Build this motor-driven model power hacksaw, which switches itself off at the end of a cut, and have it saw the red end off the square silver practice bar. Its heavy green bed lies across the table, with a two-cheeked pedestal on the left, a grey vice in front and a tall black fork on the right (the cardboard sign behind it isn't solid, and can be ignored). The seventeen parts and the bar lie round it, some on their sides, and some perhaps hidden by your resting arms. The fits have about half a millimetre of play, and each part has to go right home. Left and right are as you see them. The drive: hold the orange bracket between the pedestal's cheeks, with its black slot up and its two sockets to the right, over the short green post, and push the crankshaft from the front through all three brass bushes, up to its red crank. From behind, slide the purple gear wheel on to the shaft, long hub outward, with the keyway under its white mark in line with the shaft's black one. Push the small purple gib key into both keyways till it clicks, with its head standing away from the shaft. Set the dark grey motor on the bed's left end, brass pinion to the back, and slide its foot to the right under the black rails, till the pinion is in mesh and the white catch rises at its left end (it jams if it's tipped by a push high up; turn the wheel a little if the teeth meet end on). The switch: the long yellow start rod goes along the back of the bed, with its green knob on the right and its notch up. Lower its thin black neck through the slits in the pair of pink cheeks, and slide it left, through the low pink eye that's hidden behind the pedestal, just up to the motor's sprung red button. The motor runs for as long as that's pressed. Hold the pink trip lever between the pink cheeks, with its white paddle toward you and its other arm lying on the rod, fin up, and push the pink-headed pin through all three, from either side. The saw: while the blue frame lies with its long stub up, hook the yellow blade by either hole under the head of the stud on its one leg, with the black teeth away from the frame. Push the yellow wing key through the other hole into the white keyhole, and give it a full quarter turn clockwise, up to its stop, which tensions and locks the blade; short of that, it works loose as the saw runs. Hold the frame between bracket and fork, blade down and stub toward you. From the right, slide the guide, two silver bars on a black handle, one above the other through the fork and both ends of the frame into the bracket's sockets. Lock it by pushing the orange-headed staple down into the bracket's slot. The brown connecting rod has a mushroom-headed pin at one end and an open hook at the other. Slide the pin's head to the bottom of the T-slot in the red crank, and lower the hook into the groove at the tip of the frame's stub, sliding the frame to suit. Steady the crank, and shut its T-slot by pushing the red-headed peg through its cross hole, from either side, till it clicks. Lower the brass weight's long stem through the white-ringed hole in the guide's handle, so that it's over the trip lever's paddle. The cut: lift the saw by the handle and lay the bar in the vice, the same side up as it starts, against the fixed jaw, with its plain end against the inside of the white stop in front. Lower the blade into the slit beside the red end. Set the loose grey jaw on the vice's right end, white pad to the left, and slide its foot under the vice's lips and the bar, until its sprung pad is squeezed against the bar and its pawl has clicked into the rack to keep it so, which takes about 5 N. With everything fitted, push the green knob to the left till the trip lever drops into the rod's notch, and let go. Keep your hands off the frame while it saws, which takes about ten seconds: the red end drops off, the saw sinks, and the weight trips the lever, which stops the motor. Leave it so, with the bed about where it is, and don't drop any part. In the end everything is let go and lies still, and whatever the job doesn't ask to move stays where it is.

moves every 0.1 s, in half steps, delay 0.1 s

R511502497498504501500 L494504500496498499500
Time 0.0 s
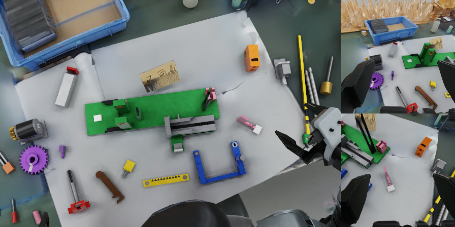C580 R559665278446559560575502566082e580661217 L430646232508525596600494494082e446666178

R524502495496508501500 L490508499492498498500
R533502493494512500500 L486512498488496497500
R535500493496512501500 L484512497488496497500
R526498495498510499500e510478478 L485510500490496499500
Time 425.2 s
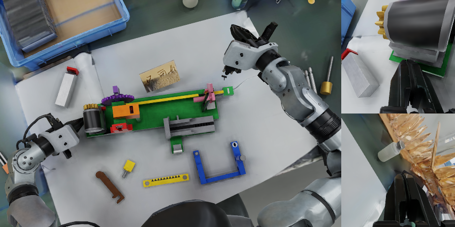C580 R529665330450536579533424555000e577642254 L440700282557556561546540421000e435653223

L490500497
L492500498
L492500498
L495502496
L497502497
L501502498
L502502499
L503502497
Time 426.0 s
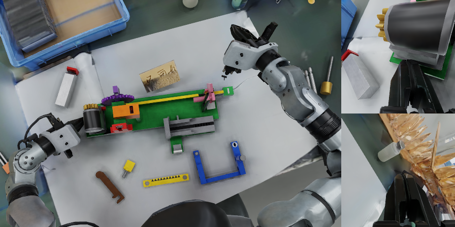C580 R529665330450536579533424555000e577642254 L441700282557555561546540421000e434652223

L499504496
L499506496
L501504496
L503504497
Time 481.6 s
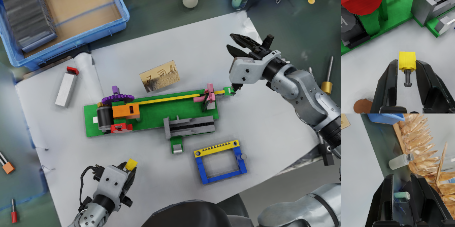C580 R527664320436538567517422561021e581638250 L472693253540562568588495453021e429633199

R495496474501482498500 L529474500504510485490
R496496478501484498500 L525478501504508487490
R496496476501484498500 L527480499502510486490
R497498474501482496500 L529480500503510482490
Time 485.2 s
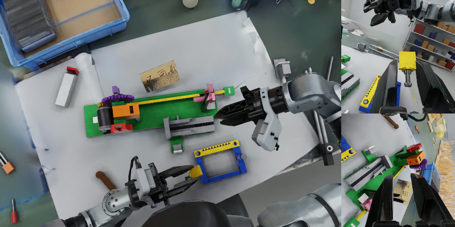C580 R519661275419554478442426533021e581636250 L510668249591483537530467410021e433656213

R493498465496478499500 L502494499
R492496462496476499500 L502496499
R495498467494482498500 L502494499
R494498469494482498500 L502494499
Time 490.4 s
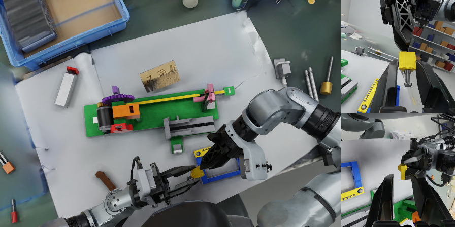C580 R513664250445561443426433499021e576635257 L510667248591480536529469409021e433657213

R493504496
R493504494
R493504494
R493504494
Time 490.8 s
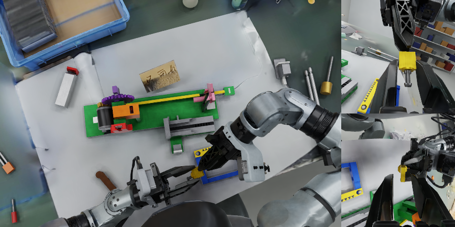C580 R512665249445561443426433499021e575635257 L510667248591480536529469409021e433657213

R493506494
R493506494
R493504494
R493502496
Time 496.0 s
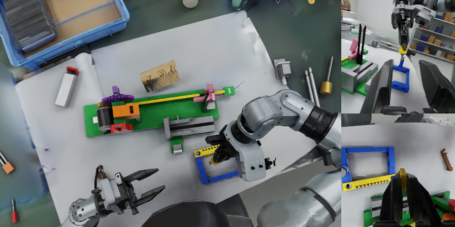C580 R521678255468584457411458484006e575635258 L491671246591489541537475410033e429646204

R523520515513498485495 L465508513504490516500
R522518517513498485495 L463508512504490516500
R517512513508498488495 L474504511503492511500
R517514513508500488495 L474504511503492511500
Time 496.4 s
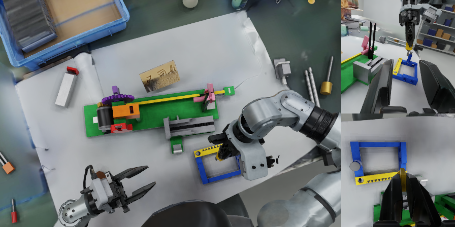C580 R525681257477590463408467480006e575634258 L485672247589496545544481412033e429642202

R521516514510500486495e498484501 L471504515503490511500
R524520517513500483495e498484501 L463506519504488516500
R527522516513498483495 L463506519506488516500
R522520510508498486495 L466506517504490516500
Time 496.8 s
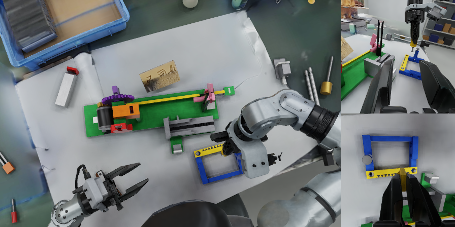C580 R528684260483593468406475478005e575633258 L481672249587500549548485414033e428640201

R521518514510498486495 L466506515504490516500
R523518515511498484495 L466506517504488516500
R524520517513498483495 L463508519503488518500
R524520517513498483495 L463508519505488518500
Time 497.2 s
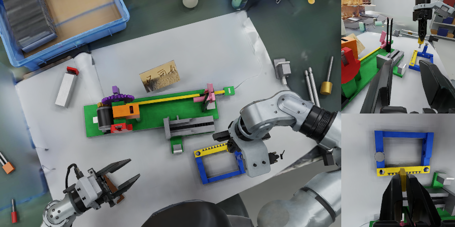C580 R532687262491596473404484476006e575633258 L476673252585506553553492416033e428638200

R519516514510500486495 L468508516504490516500
R519514512508500488495e497488503 L469508514504490516500
R520514510508500488495e497486503 L466506517505490518500
R520516510508498488495 L463506519505488520500
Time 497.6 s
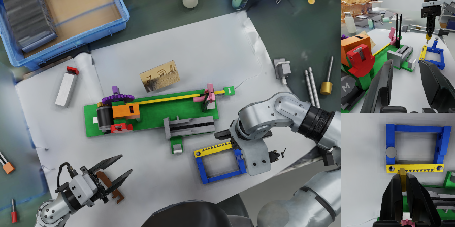C580 R535689264499598480404493474005e575633258 L472674254581512558558499419033e428636200

R523518509508498488495 L463506519505488520500
R516512511507500490495 L471506515502490515500
R510508507506500493495 L468506516504490516500
R506504502 L466506517503490518500
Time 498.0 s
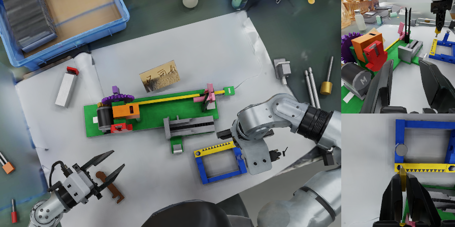C580 R537691266504599484404500473006e574632259 L467675257576517562562506422033e429635199

R504502501 L461506520505488520500
R504502501 L461506520505488520500
R506502502 L469504514504490516500
R506502502e497486503 L468504516504490516500
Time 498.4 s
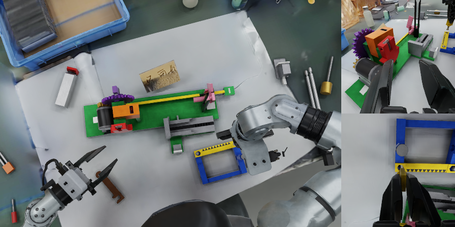C580 R537691266505599484404500473005e574632259 L462676259571523567566515426033e429634199

R504502501e497486503 L465504519505488518500
R506502502 L460504522507486521500
R507504498 L459504519505486520500
R504500501 L467502513504490516500
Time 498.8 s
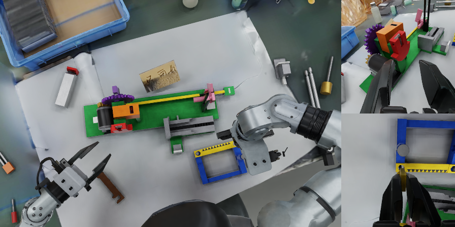C580 R537692266505599484404501473006e574630259 L458676262565527571568522430033e429633199

R503500503 L466502515504490516500
R503500503 L463502519505490518500
R503500503 L460502522507488521500
R503500503 L458502521507486521500
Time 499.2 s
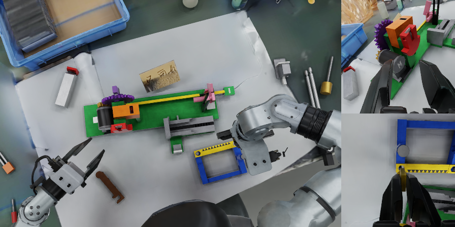C580 R537692266505599484404501473006e574630259 L454677265559531575569530434033e429633199

R503500503 L468502516504490514500
L466500515504490516500
L463500519505488518500
L460500522507486521500
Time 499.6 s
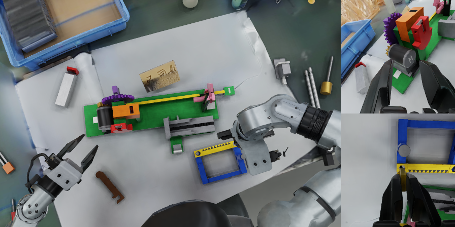C580 R538692266506599484404501473006e574630259 L451678267553534578569536437033e429633199

L458502523507486521500
L468500516504490514500
L468500516504490514500
Re497490503 L463498519505488518500
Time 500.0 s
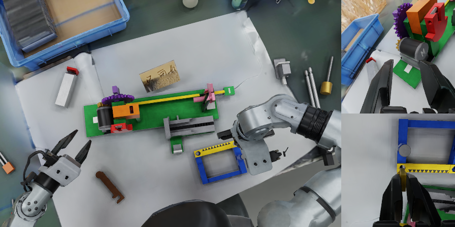C580 R538692266506599485404501473006e574630259 L446679269546536581569544442033e429633200

Re497490503 L460498524507486521500
L458498523507486521500
R502504494 L458500523507486521500
L458498523507486521500
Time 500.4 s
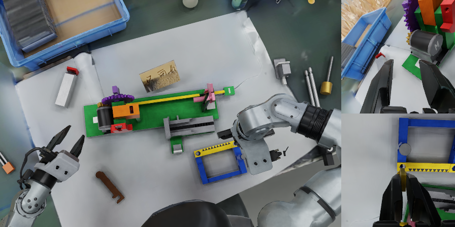C580 R538691266506599485404501473006e574629259 L442679272537538585567552447033e429633200

L460498522507486521500
L463496521507488519500
L468496518506490516500
L468494516506490514500
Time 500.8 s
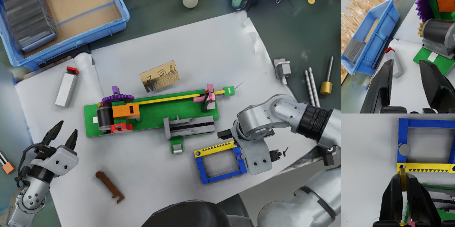C580 R538692266506599485404501473006e574629259 L437680275528539588564560452033e429633201

L468494516505490512500
L471494515505490512500
L473494515505490512500
L473492513505492512500
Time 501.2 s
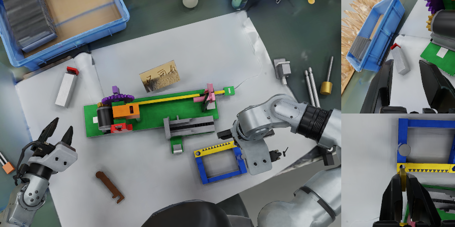C580 R538692266506599485404501473006e574629259 L434681277523539589562564456033e428634202

L475492514505492510500
L476492512505492510500
L478492512505492510500
L481490509504494507500
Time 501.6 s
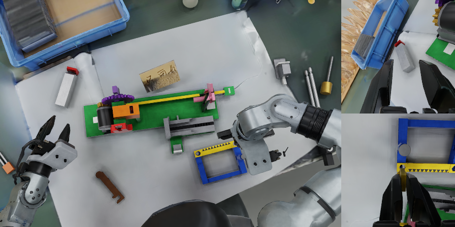C580 R538692266506599485404501473006e574629259 L432681278518539590561568458033e428634202

L481490509504494507500
L481490509504494507500
L480490511504494507500
L480492511504494507500
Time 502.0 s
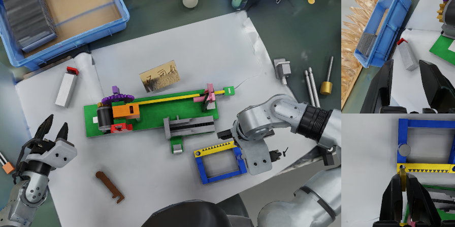C580 R538692266506599485404501473006e574629259 L431681279516539591559570460033e428634203

L478490510504494507500
L478490510506494508500
L478490510506494508500
L478490510504494507500
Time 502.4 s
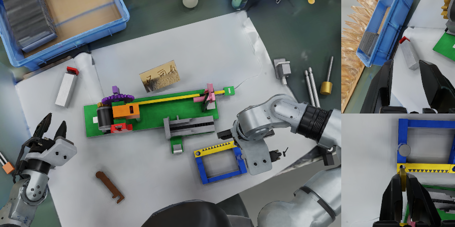C580 R538692266506599485404501473005e574629259 L430681280513538591558572461033e428635203

L478490510504492507500
L480490511504494507500
L483490510505494506500
L486490506505496504500
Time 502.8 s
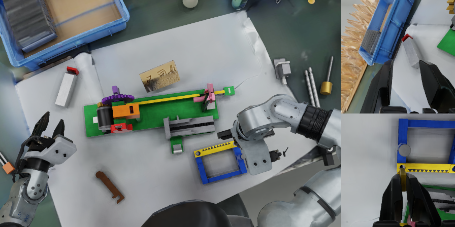C580 R538692266506599485404501473006e574629259 L428682281511539592557573462033e428635204

L486488506503496503500
L488490505
L488490505
L488490505
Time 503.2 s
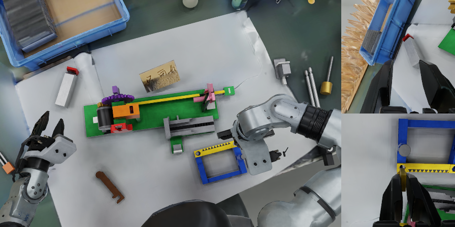C580 R538692266506599485404501473006e574629259 L428682281510538592556574463033e428635204

L488490505
L488490505
L488490505
L488490505
L491490504
L493494502
L496496501
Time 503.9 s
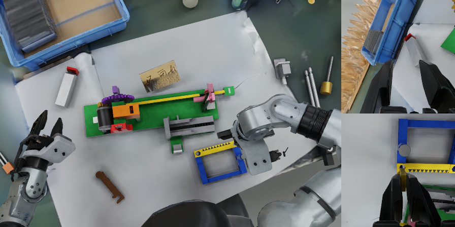C580 R538692266506599485404501473006e574629259 L427681282509538592556575464033e428635204

L496496501
L496496501
L496498501
L496498501
L496498501
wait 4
R500504500
R500506500
R499508502
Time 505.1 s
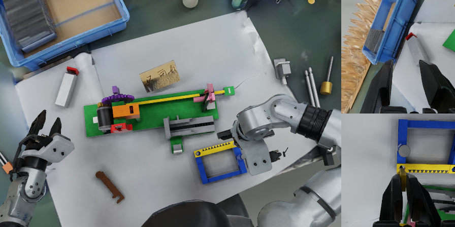C580 R538692265506599484404501473006e573629259 L427681282509538592556575464033e428635204

R501510504
R501512504
R503512503
R503508503
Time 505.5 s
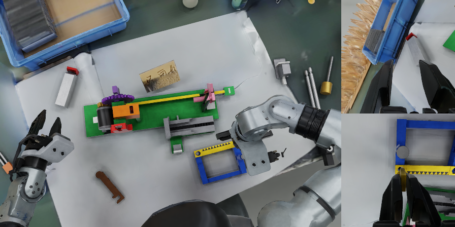C580 R537693265505599484404501473006e573630260 L427681282509537592556575464033e428635204

R503504503
R503502503
R503502503
R504502501
hold
R504502501
R503502503
R503502503
R504502501
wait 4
R502504501500500500495
